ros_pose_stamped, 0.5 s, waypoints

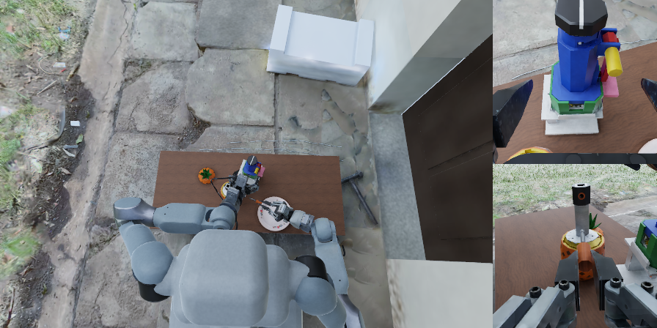R 284 -88 318, 40 88 -25, 92 -40 5, 12. L 404 -32 369, 77 -30 -57, -34 -94 4, 92. Camera 70 -38 1529, 31 1 -95, 3 -100 0
right_pose: {position: {x: 0.2836, y: -0.0884, z: 0.3178}, orientation: {x: -0.655, y: -0.445, z: -0.521, w: 0.319}}
right_gripper: {position: 0.0123}
left_pose: {position: {x: 0.4035, y: -0.0323, z: 0.3688}, orientation: {x: 0.874, y: -0.144, z: 0.453, w: 0.096}}
left_gripper: {position: 0.0921}

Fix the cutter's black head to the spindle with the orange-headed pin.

right_pose: {position: {x: 0.2835, y: -0.0885, z: 0.3181}, orientation: {x: -0.655, y: -0.445, z: -0.521, w: 0.319}}
right_gripper: {position: 0.0000}
left_pose: {position: {x: 0.4593, y: -0.0574, z: 0.3242}, orientation: {x: 0.873, y: -0.154, z: 0.456, w: 0.076}}
left_gripper: {position: 0.0923}
